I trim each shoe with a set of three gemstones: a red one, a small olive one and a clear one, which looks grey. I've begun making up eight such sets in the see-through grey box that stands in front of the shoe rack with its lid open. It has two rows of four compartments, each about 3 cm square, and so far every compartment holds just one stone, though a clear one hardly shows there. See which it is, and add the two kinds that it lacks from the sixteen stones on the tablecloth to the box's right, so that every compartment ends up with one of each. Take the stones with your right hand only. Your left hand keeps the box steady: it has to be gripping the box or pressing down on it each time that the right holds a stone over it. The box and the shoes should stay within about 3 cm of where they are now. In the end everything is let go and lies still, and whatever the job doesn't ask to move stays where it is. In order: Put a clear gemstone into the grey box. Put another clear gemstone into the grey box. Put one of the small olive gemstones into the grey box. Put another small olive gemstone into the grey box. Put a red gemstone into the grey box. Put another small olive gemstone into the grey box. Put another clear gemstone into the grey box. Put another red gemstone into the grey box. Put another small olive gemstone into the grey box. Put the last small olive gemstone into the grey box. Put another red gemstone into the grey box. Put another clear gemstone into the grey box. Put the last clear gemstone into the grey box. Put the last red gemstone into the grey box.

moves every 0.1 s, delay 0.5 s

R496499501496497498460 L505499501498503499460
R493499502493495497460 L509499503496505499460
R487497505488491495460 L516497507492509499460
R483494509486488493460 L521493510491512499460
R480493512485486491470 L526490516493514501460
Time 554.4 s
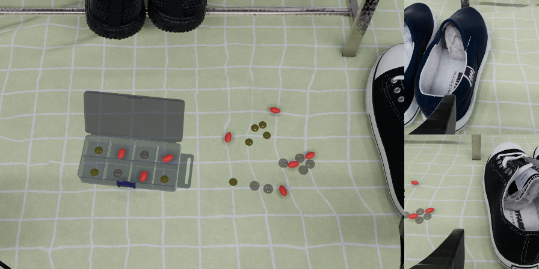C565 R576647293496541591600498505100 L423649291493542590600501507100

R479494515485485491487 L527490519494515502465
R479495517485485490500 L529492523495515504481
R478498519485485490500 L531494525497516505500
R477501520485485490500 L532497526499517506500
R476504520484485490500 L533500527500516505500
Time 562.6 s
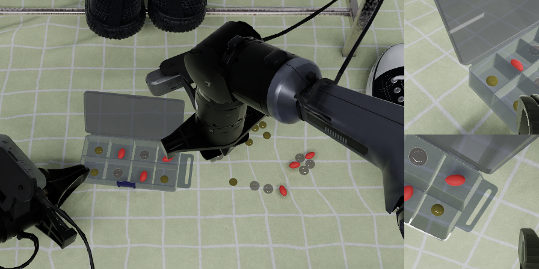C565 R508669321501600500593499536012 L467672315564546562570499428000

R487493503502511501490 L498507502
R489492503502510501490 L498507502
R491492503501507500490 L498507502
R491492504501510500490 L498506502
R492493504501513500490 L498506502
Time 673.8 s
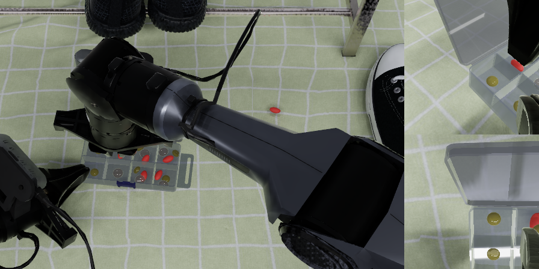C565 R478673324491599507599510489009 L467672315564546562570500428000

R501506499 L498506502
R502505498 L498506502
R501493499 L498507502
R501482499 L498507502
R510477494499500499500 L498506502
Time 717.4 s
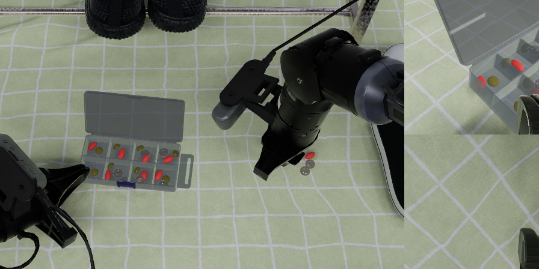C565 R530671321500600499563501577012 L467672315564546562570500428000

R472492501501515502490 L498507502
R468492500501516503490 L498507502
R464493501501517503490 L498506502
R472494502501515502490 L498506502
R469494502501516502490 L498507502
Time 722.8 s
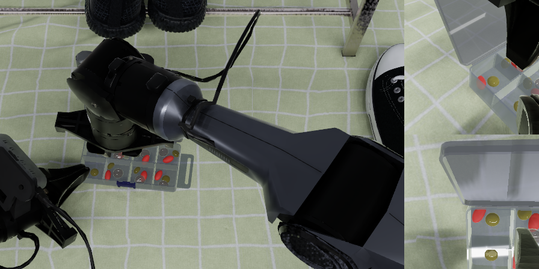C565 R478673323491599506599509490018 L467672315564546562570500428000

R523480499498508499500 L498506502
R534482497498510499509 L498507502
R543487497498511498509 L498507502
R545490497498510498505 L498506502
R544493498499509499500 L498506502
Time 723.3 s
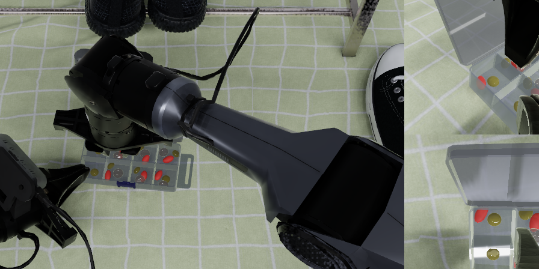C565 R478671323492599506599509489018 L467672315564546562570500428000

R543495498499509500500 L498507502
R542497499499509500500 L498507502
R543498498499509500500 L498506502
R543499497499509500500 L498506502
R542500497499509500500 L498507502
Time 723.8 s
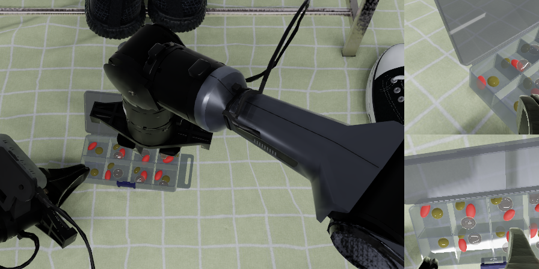C565 R494666321496600504597505476026 L467672315564546562570500428000

R542501497499509500500 L498507501
R543502497499509500500 L498506502
R542502496499509500500 L498507502
R542503496499509500500 L498507502
R542505496499509500500 L498506502
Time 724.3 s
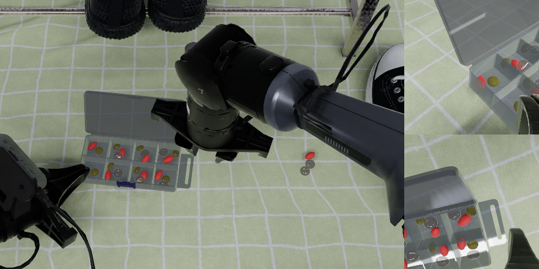C565 R512666319498600502593502464026 L467672315564546562570500428000

R541506496499508500500 L498506502
R536511496498509499500 L498507502
R529513496498508499500 L498507502
R521513497499508500500 L498506502
R512513498500505500500 L498507502
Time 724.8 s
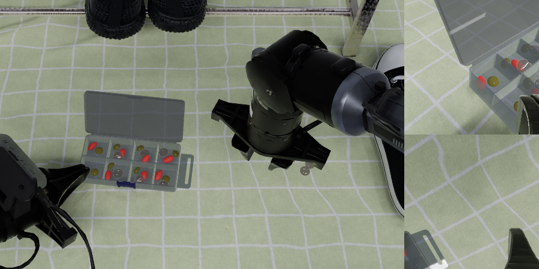C565 R530667318500600500588500452026 L467672315564546562570500428000

R506513499 L498507502
R503510499 L498506502
R503512499 L498506502
R503512498 L498507502
R503512498 L498507502
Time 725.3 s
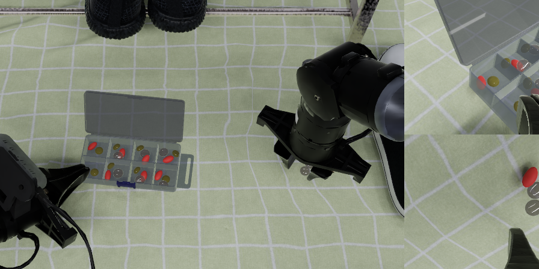C565 R541672316501600498582498443026 L467672315564546562570500428000

R504511498 L498506502
R504512498 L498506502
R503510498 L498506502
R503509498 L498507501
R503508497 L498507502
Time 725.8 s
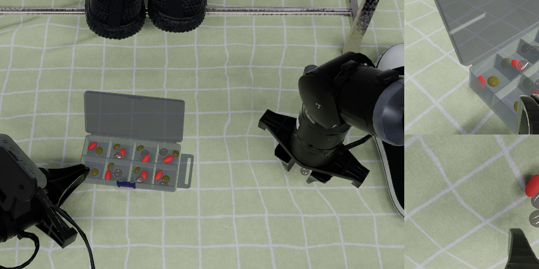C565 R541676317501600499582499442026 L467672315564546562570500428000

R503506497 L498506502
R503505497 L498506502
R503504497 L498507502
R503503497 L498507502
R503503497 L498506502
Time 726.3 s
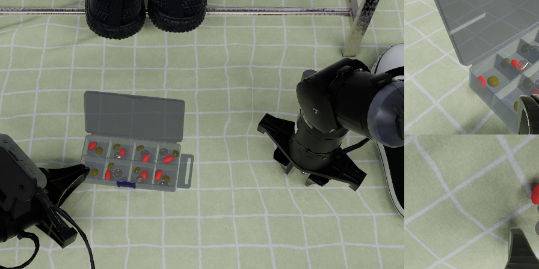C565 R541678317501600499582499442026 L467672315564546562570500428000

R503503497 L498506502
R503503498 L498507502
R503503498 L498507502
R503502498499500500474 L498506501
R503502498499500500474 L498507501
R503503497499500500488 L498507502
R502502497499500500489 L498507502
R502502498499500500489 L498506502
R502491497 L498506502
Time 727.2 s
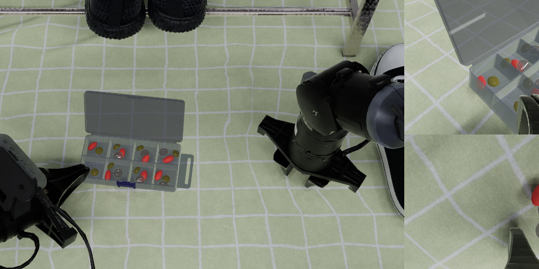C565 R541679317501600499582499442012 L467672315564546562570500428000

R502479497 L498506502
R490474498500496501490 L498507502
R477471501501492502490 L498507502
R463474505503491504490 L498506502
R455478505504490505490 L498506501
R455482504503491505490 L498507501
R454486503503492504490 L498507502
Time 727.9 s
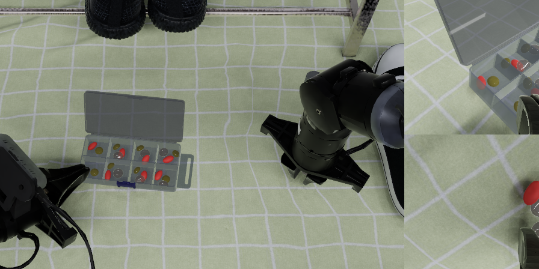C565 R542676316502600498581497442012 L467672315564546562570500428000

R454489503502492504490 L498507502
R455491503502493504490 L498506502
R454491503502493504490 L498506502
R453492503503493504490 L498507502
R454492503503493504490 L498507501
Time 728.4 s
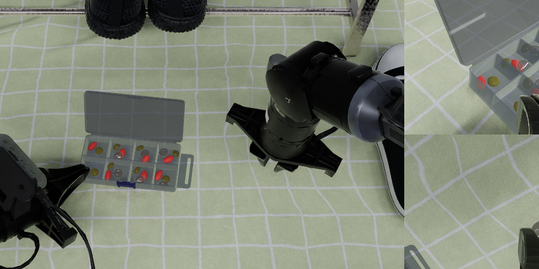C565 R527669318497600502588503453012 L467672315564546562570500428000

R454492502503493504490 L498506501
R454492503503493504490 L498507502
R455493502503493504490 L498507502
R454494502503493503490 L498506502
R453494502503493503490 L498506502
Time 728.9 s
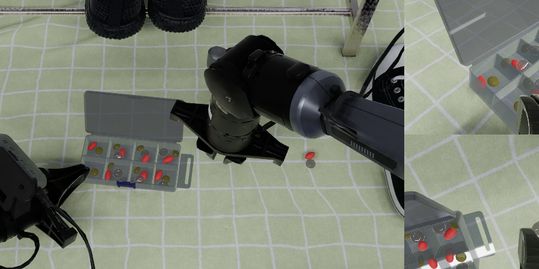C565 R510668320493600505593509463012 L467672315564546562570500428000

R455494502503493503490 L498507502
R456494502503492502490 L498507502
R459495502503492502490 L498506502
R464495502503493501490 L498506502
R470495501502494501490 L498507502
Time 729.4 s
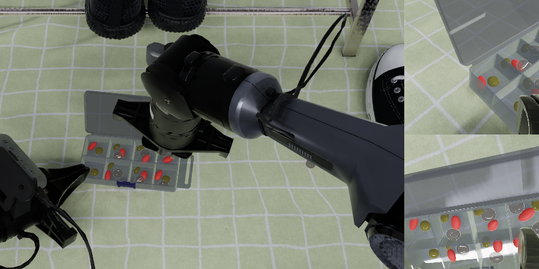C565 R492668322488599508595514473012 L467672315564546562570500428000

R475496501502493500490 L498507501
R479496500502492500490 L498506502
R483496499502492500490 L498506502
R486495499502493500490 L498507502
R490497499502495500490 L498507502
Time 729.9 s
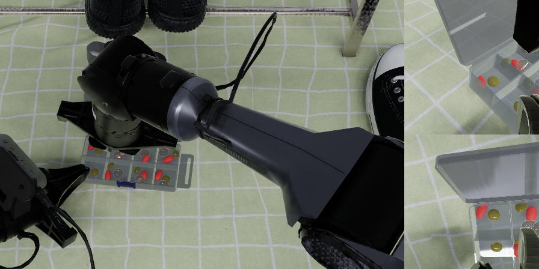C565 R476669323486598510597516480012 L467672315564546562570500428000

R493499499502497500490 L498506501
R495500499 L498506502
R495501499 L498507502
R494500500 L498506502
R494498499 L498507502
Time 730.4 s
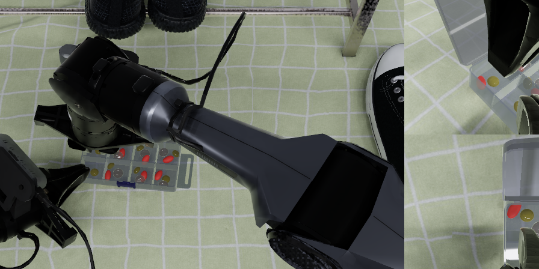C565 R471671324486599509598515487012 L467672315564546562570500428000

R495497499 L498507501
R495496499 L498506502
R495495499 L498507502
R495495499 L498507502
R496496499 L498507501
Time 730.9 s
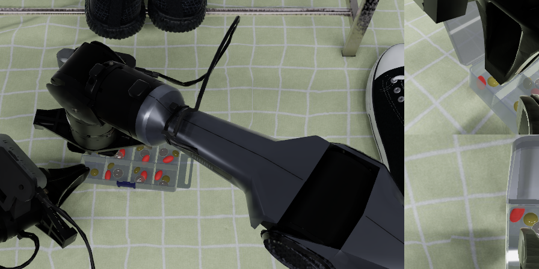C565 R471673324487599510598514488012 L467672315564546562570500428000

R497496500 L498506502
R498496501 L498506502
R499497501 L498507501
R499497501 L498507502
R499497500 L498506502
R499497500 L498506502
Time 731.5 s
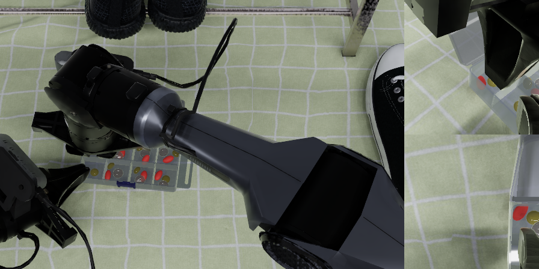C565 R470673323487599510598514489012 L467672315564546562570500428000

R499497500 L498507501
R499498500 L498507502
R500498500 L498507502
L498506501
L498506501
L498507502
L498507501
L498506502
R500503500 L498507502
R500506500 L498507502
R500506500 L498506502
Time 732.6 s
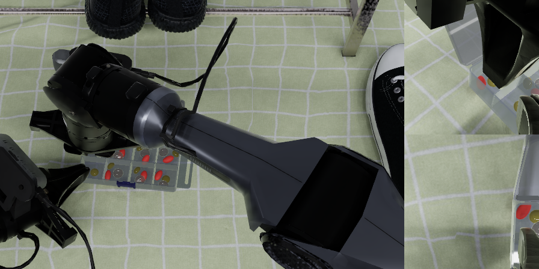C565 R470672324486598510598515489012 L467672315564546562570500428000

R501505500 L498506502
R502506499499500499514 L498507502
R502506499499500499506 L498507501
R503506499 L498506502
R502506498 L498506502
R502505498 L498507501
R501503499 L498507501
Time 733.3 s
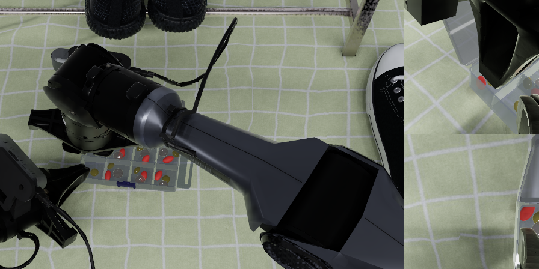C565 R469672324485598511598516489014 L467672315564546562570500428000

R501503500 L498507502
R501493500 L498506502
R501484499 L498506501
R511482499499498498500 L498507502
R522479500498496498500 L498507502
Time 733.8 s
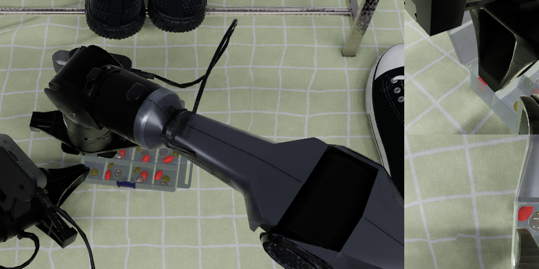C565 R470673324486598511598515490018 L467672315564546562570500428000

R533481499498495497507 L498506502
R542485500498496497507 L498506502
R541489500498497498500 L498507502
R540492500498497499500 L496496500
R540494500499496499500 L495486499
R539495500499497499500 L494479498
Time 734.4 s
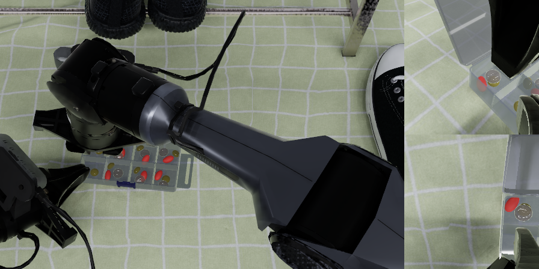C565 R475668323488599509599513494021 L467672315564546562570500428000

R539496500499497499500 L502484497499494500500
R540497499499497499500 L509492495499488500500
R539498499499497499500 L511497496500484500500
R539498499499497499500 L513497499502481500500
R540499500499496499500 L518494500504480499500
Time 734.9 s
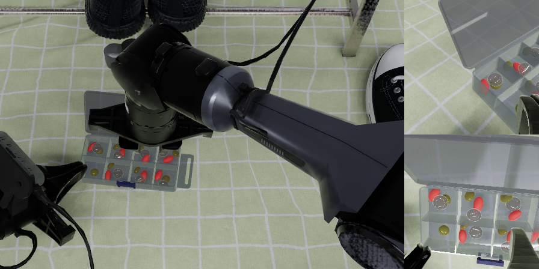C565 R493666322492600505600508499024 L466668315563546563570500429000

R539499500499496499500 L519493500504480499500
R540500500499497499500 L518496501503479499500
R540500499499497499500 L522496502503479499500
R538500499499497499500 L523497501502480499500
R539501499499497499500 L523500500501480499500
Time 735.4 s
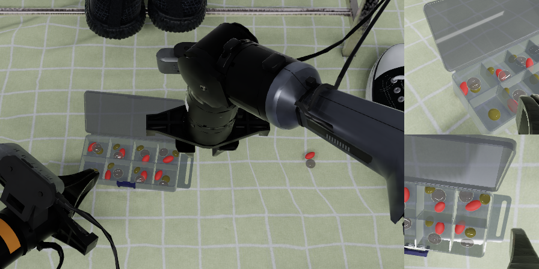C565 R510666321495600503600505505024 L474667311552547572581500441000

R538502499499497499500 L523502499500482499500
R535503499499497499500 L522503498500484499500
R526502500 L517503498500488499500
R520503500500498499500 L512502498499489499500
R516504500 L510501499500490498500
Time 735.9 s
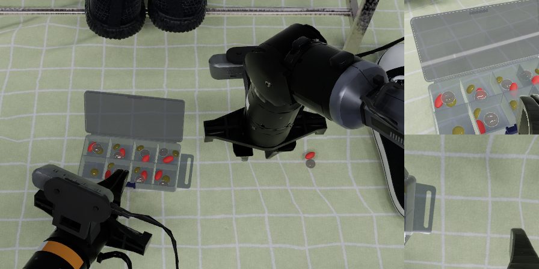C565 R527667320498600500599502510024 L483665311531542585593503465000

R514504500500499500500 L510499500500491498500
R513503501 L509499500501493499500
R511502501500499500500 L508499500501494499500
R510502501 L507499499501495499500
R509502501 L507498499500495498500
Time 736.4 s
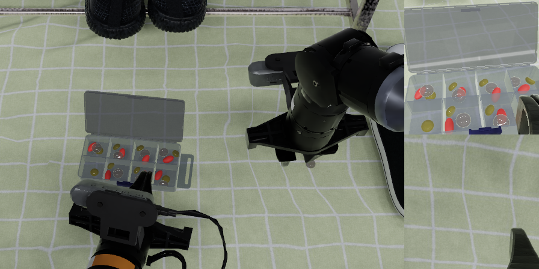C565 R538669319500600498599500514024 L489667311515541590598503482000

R509502501500500499500 L507498499500496498500
R508502501 L508498499500496498500
R506500501 L506499499500497499500
R505500501 L505498499
R503499501 L504498499
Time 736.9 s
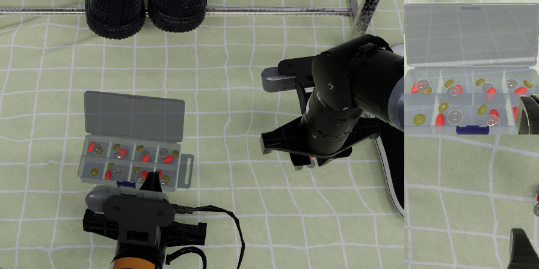C565 R543671319501600497599500516024 L491667312507540591600503491000

R502499501 L505498499
R502499501 L505498499
R502499501 L504499499
R502499501 L502499499
hold
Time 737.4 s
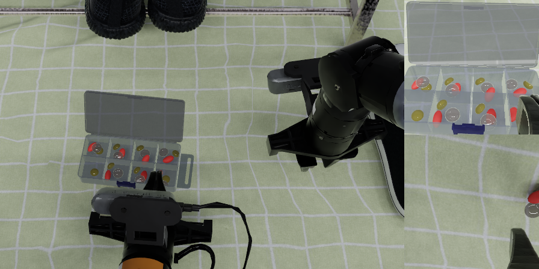C565 R544672319501600497599499516024 L492667312504540592600503494000

hold
hold
hold
hold
R500505500500503500500 L502501503
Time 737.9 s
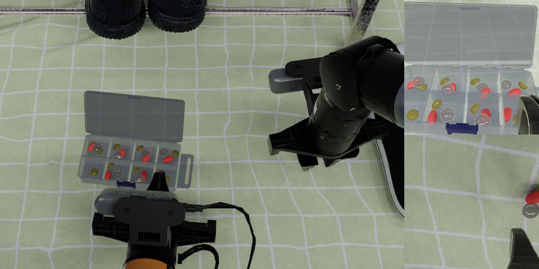C565 R545672319501600497599499516024 L493667311504540592600502495000

R501511501500506500500 L503503506
R501515501500505500500 L502507505
R500517501500504500500 L501510503
R500515499 L500510502
R500513499 L501509502
R500512499 L501508502
R500511499 L501507502
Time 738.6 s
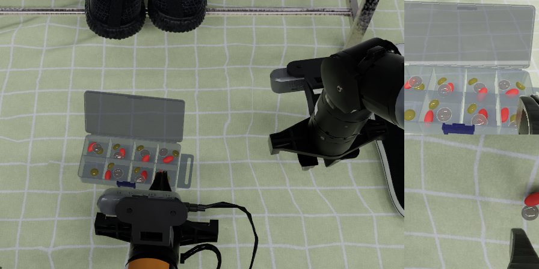C565 R545673320501600499599499513024 L494667312504540592600502495000

R500510499 L500508502
R500509499 L500508502
R500508499 L500506502
R500506498 L500506502
R500505498 L500506501
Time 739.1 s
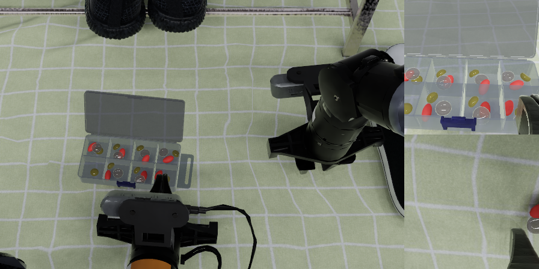C565 R545677320500600499599500512024 L493671312504540592600503495000

R500505498 L500506501
R500505498 L500506500
R500504499 L500506500
R500502499 L500506500
L500506500
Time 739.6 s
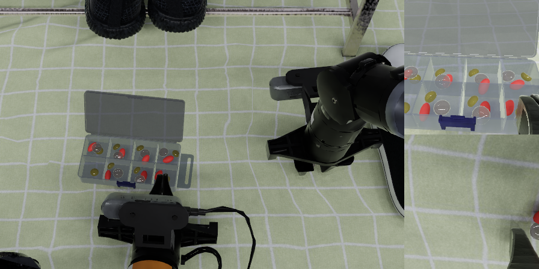C565 R545678320500600499599500512024 L494672312504538592600503495000

L500506499
L500505499
L500505498
R500501499499500500476 L499505498
R500501500499499500476 L499505498
